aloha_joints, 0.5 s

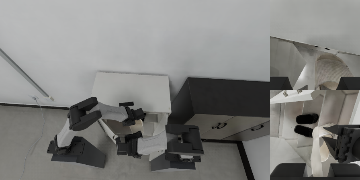R joints 91 104 45 -23 40 -16, 114 -88 30, 63 11 -76, 74 20 64, 7. L joints -65 126 75 -32 -24 -76, 190 -10 -32, 40 7 -91, 20 -98 1, 29. Camera -112 -47 908, 52 1 -85, 5 -100 2
[-1.138, 2.201, 1.304, -0.560, -0.411, -1.319, 0.40, 1.589, 1.809, 0.783, -0.409, 0.691, -0.276, 0.10]

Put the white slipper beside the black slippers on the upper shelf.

[-1.152, 2.087, 1.351, -0.732, -0.413, -1.334, 0.39, 1.549, 1.873, 0.760, -0.302, 0.722, -0.335, 0.00]
